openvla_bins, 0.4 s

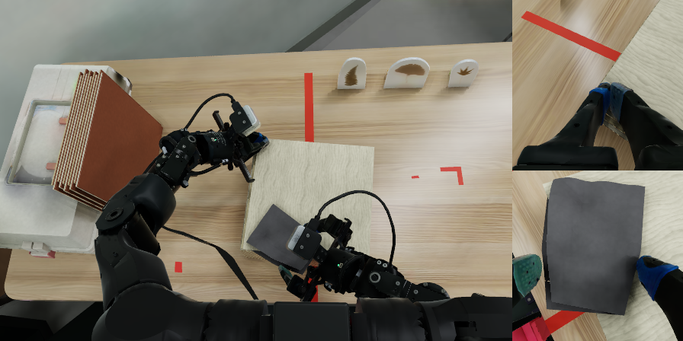R 72 144 830, -56 -13 82, 52 -82 22, 80. L 18 -59 919, 77 -13 62, 44 82 -37, 0. Camera 928, -11 -37 -92

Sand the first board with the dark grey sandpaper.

156 132 123 129 130 130 135 128 128 128 128 128 128 0
